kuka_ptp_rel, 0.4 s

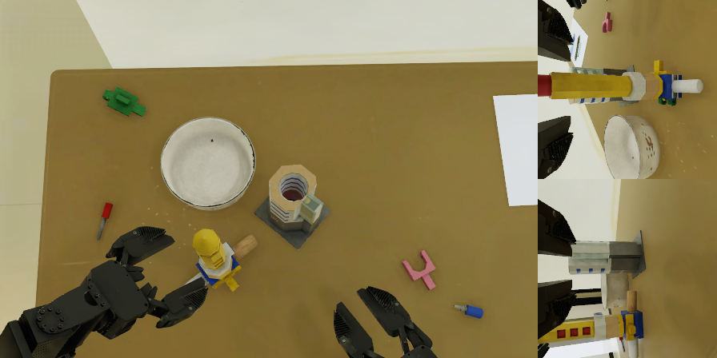R joints -13 -73 97 -121 156 32 49, 230 -151 150, 82 44 -37, -47 88 2, 27. L joints -45 80 -78 -144 -119 -27 -11, 307 87 216, 40 -64 -66, 85 53 0, 63. Camera 154 -16 1156, 27 -3 -96, -10 -100 0

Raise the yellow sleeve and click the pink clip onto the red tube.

R: PTP_REL {A1 0.01, A2 -3.29, A3 0.46, A4 2.72, A5 -5.22, A6 2.65, A7 -4.24}
R: GRIP(26.1)
L: PTP_REL {A1 5.88, A2 -2.96, A3 -4.54, A4 8.24, A5 -10.13, A6 10.67, A7 1.83}
L: GRIP(63.7)
